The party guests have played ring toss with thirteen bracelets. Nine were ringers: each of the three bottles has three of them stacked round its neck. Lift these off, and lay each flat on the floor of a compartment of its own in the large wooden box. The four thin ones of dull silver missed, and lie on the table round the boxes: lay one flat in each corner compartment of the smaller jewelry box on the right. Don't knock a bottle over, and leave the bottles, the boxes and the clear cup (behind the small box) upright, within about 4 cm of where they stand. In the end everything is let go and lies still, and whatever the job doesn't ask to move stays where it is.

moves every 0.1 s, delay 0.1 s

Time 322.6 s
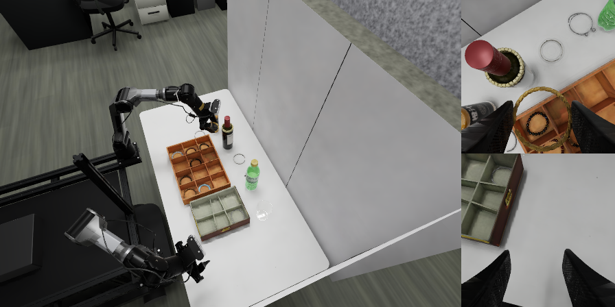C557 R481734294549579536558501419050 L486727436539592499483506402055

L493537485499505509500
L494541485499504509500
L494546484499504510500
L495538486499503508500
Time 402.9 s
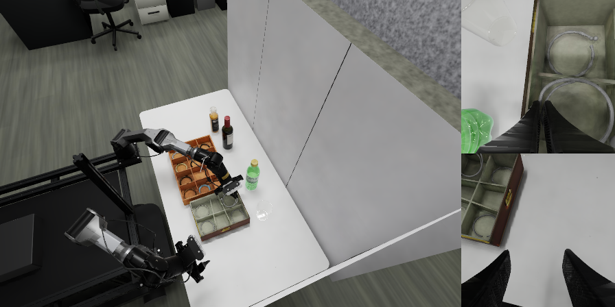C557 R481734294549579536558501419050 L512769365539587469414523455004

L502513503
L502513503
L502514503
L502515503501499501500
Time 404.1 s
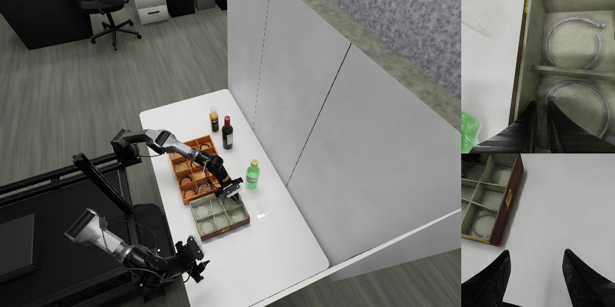C557 R481734294549579536558501419050 L512776366539587469414523455010

L501499502
L502487502
L503475501
L498457501499498499540
L493447503499497498540
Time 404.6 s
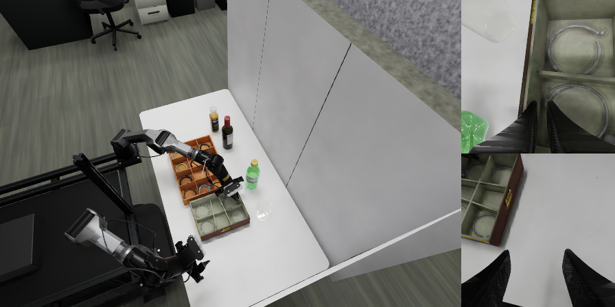C557 R481734294549579536558501419050 L512772365539586468414523455017

L479449515499493500525
L469450527498488500506
L465464530498487502500
L468475530498487502500
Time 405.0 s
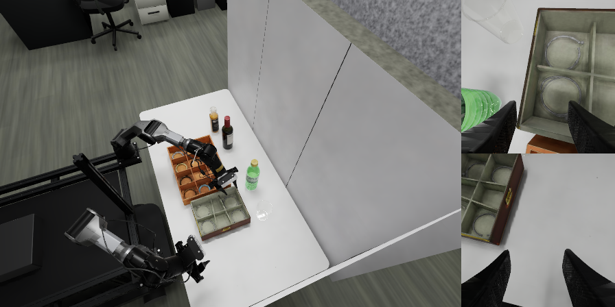C557 R481734294549579536558501419050 L505756370541586470417521448049

L471481529499488502500
L471482529499488502500
L471481529498488502500
L471481528498488502500
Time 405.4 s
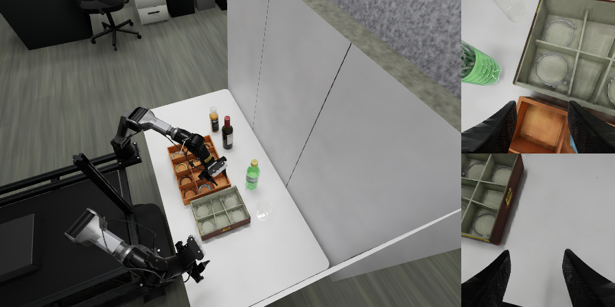C557 R481734294549579536558501419050 L493749378541587474424517438049

L471481528498488503500
L471481529499488503500
L471482529499489503500
L468483530499489504500
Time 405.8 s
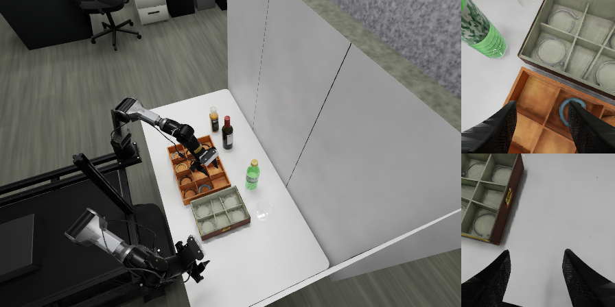C557 R481734294549579536558501419050 L484742386542588476432513428049

L467484530499489505500
L466485529499488505500
L466485530500488505500
L466485530500488505500
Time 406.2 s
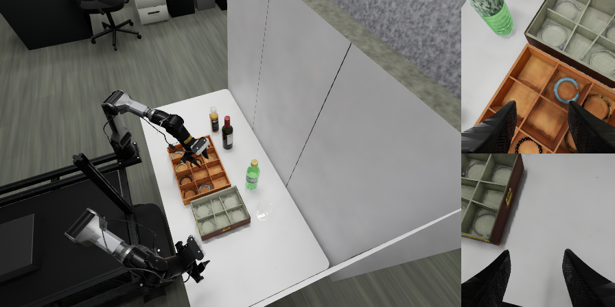C557 R481734294549579536558501419050 L473735394541589479440509420049

L466485530500489505500
L466485530500489505500
L466486530500488505500
L465486529499488505500
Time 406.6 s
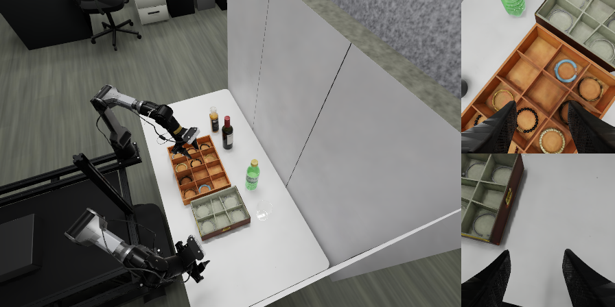C557 R481734294549579536558501419050 L463729403540590482449505414049

L468487528500489505500
L472489524500491505500
L476492521500492504500
L480495518500493504500
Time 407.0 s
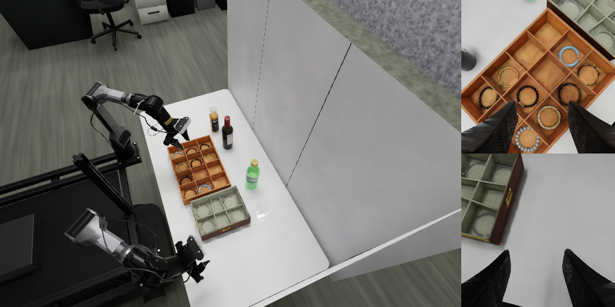C557 R481734294549579536558501419050 L454723411539591485459502409049

L483497515500494504500
L488499510501496503500
L489499508500496503500
L490500507500496503500
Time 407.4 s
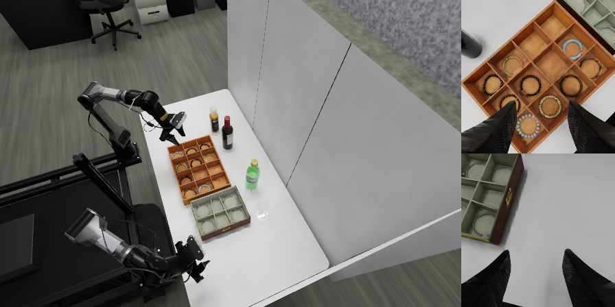C557 R481734294549579536558501419050 L450721414538592486463501407049

L490499508500496503500
L490499508500497503500
L490499509500497502500
L490499508500497502500
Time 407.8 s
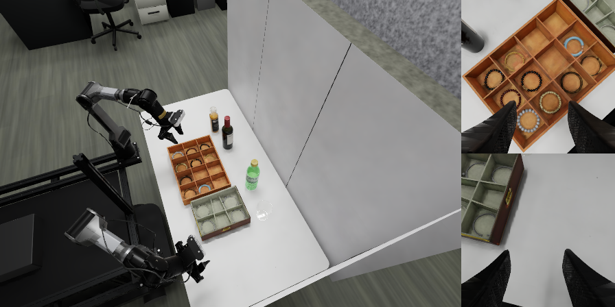C557 R481734294549579536558501419050 L447720416537592487466501406049

L492500505500498502500
L494502504501498502500
L495503503
L496503503
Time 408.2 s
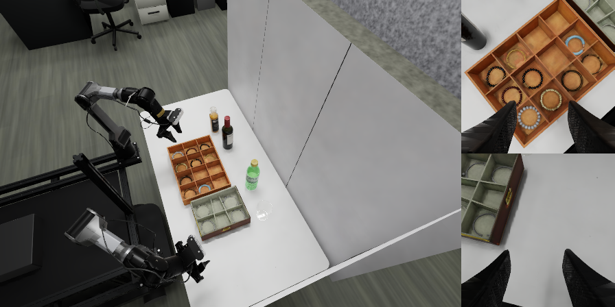C557 R481734294549579536558501419050 L446719417537592487467500406049

L496502503
L497502503
L497502503
L497502503
L497502503
L497502503
L497502503
L498502502
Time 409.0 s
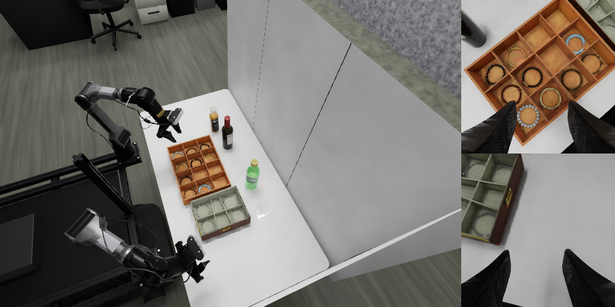C557 R481734294549579536558501419050 L446719417537592488468500405049

L499501501
hold
hold
hold
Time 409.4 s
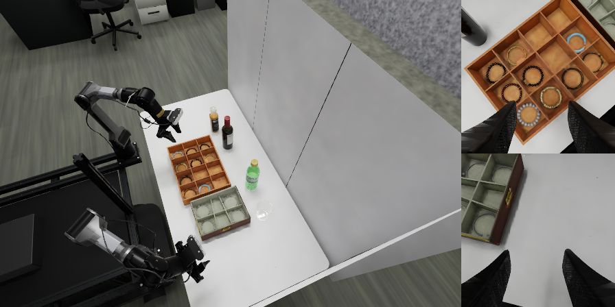C557 R481734294549579536558501419050 L445720418536592488468500405049

hold
hold
hold
hold
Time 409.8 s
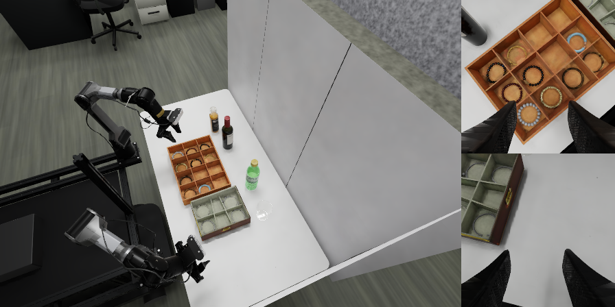C557 R481734294549579536558501419050 L445720418536592488468500405049

hold
hold
hold
hold
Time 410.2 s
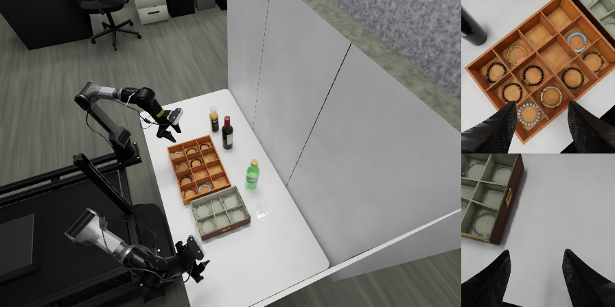C557 R481734294549579536558501419050 L445720418536592488468500405049

done
